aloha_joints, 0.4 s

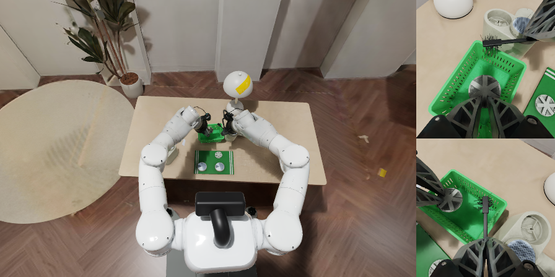R joints -2 -64 -18 -61 90 41 7, 619 -74 122, 39 31 -87, 64 -77 1, 4. L joints 6 -77 17 -41 -67 36 -36, 622 32 104, 26 -40 -88, -84 -55 0, 6. Camera -121 46 1245, 52 -2 -86, 0 -100 1
[0.107, -1.339, 0.296, -0.715, -1.177, 0.622, -0.632, 0.07, -0.043, -1.119, -0.314, -1.066, 1.576, 0.719, 0.117, 0.05]

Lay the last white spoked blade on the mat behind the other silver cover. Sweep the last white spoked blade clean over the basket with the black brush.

[0.077, -1.108, 0.321, -1.080, -1.140, 0.587, -0.585, 0.00, -0.158, -0.954, -0.172, -1.609, 1.999, 0.610, -0.669, 0.00]
